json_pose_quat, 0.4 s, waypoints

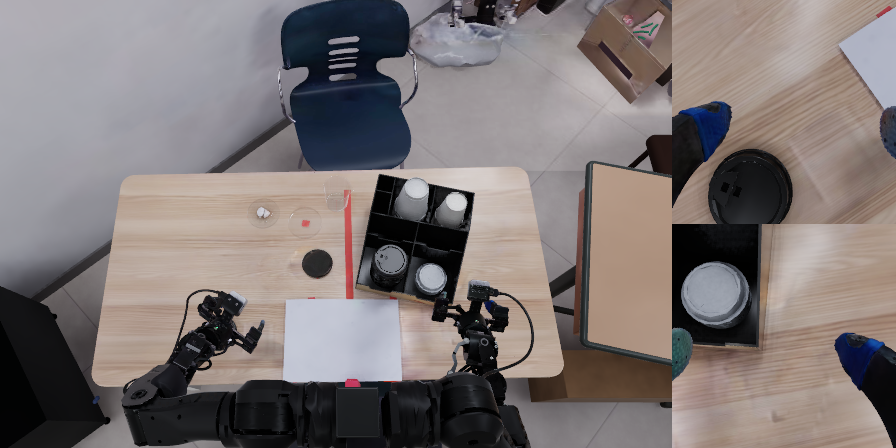R 262 -267 135, 69 -11 -72, -16 -99 0, 94. L 244 264 99, 56 -38 -73, -57 -82 -1, 93. Camera -20 46 1293, 38 0 -92, -1 -100 0
{"right": {"position": [0.262, -0.267, 0.135], "rotation": [0.030, 0.923, -0.073, 0.376], "gripper": 0.094}, "left": {"position": [0.244, 0.264, 0.099], "rotation": [0.105, 0.888, -0.278, 0.350], "gripper": 0.093}}

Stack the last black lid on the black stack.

{"right": {"rotation": [0.030, 0.924, -0.073, 0.375]}, "left": {"position": [0.218, 0.337, 0.080], "rotation": [0.094, 0.895, -0.261, 0.348], "gripper": 0.094}}
